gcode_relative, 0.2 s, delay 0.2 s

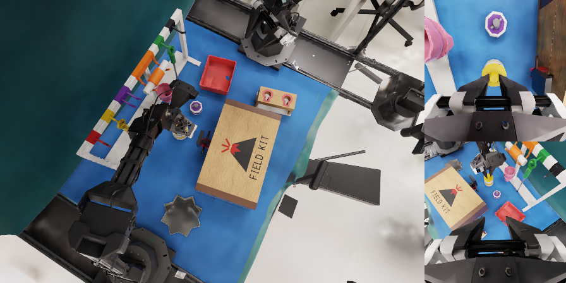R 3 -254 281, 36 61 -71, 87 -50 1, 46. L 115 21 69, -1 -17 -99, -100 -2 2, 20. Camera -118 201 891, 12 -22 -97, -87 -49 0

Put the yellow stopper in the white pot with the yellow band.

T1 G91 G1 X0.0 Y0.0 Z0.0 A0.0 B0.0 C0.0 S47.1
T2 G91 G1 X0.2 Y-0.3 Z0.6 A0.1 B0.2 C0.1 S5.4
